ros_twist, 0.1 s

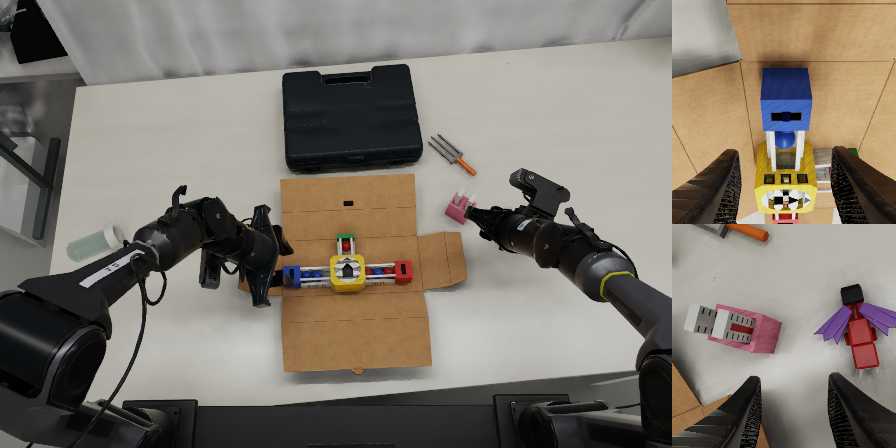R 321 -265 90, 50 9 -86, -32 -91 -28, 35. L 257 97 84, 1 -42 -91, 100 4 -1, 48. Camera -2 1 868, 39 1 -92, -1 -100 -2

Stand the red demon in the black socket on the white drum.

right_twist: {linear: {x: -0.048, y: -0.030, z: -0.048}, angular: {x: -0.41, y: -0.10, z: 0.22}}
right_gripper: {position: 0.036}
left_twist: {linear: {x: 0.000, y: 0.000, z: 0.000}, angular: {x: 0.00, y: 0.00, z: 0.00}}
left_gripper: {position: 0.048}
